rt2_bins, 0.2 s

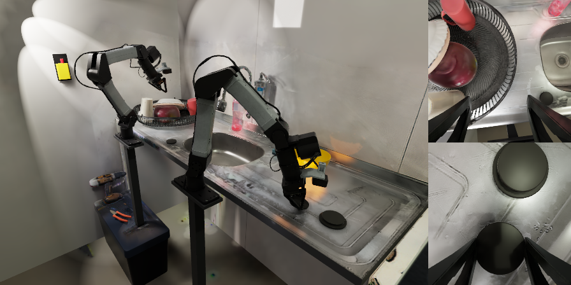R 207 -602 157, 20 -30 -94, -83 -56 0, 62. L 243 349 365, 51 -5 -86, -9 -100 0, 72. Camera -460 -996 664, 57 72 -39, 78 -62 0

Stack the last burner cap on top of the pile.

0 126 121 125 129 128 124 103 128 128 128 128 128 128 67
